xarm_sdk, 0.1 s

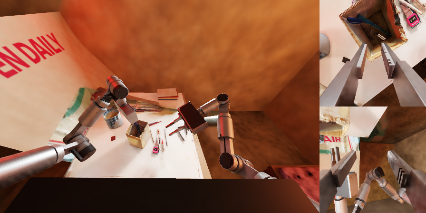R 468 -44 290, -28 84 -47, -95 -30 3, 44. L 557 183 238, 10 -4 -99, -74 -67 -4, 20. Base. Head 0 43. Camera 140 -1 775, 72 1 -69, 1 -100 -1
right.set_servo_cartesian([468.1, -44.3, 289.8, 175.8, 62.0, -76.4])
right.set_gripper_position(410)
left.set_servo_cartesian([556.5, 182.9, 237.5, -177.5, -5.4, -48.1])
left.set_gripper_position(186)
base.move(0.0, 0.0, 0.0)
head.move(0.0, 42.9)

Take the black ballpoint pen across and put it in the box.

right.set_servo_cartesian([468.2, -44.2, 289.7, 175.9, 61.9, -76.3])
right.set_gripper_position(413)
left.set_servo_cartesian([556.3, 182.9, 257.9, -177.3, -5.6, -48.4])
left.set_gripper_position(187)
base.move(-0.1, 0.0, 0.0)
head.move(0.0, 42.8)
